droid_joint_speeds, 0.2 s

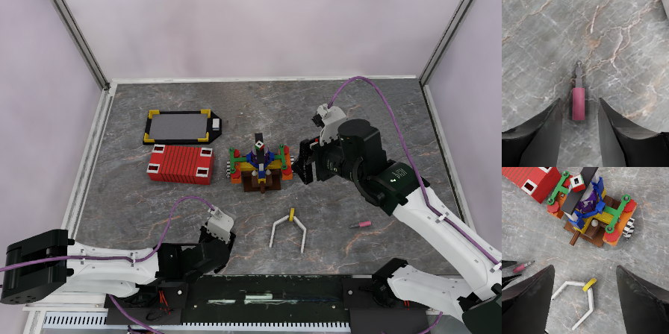R joints 35 62 57 -27 -5 11, 258 -98 246, 66 56 -50, 54 -82 -21, 59. L joints -77 59 11 3 -37 -31, 136 107 28, 71 -41 -57, -50 -86 -1, 32. Camera -172 6 956, 50 3 -86, 1 -100 -3

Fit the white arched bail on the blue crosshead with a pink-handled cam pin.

[0.00, 0.00, 0.00, 0.00, 0.00, 0.00, 0.29, 0.00, 0.01, 0.00, 0.00, 0.00, 0.00, 0.61]
